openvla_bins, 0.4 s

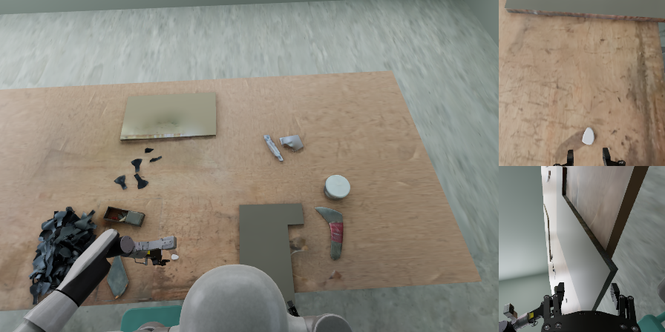R 161 546 1029, -34 -60 73, 15 73 67, 68. L -344 364 1107, 38 38 85, 14 88 -46, 44. Camera 1216, 0 -46 -89

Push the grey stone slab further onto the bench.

115 119 132 129 132 136 254 128 128 128 128 128 128 164
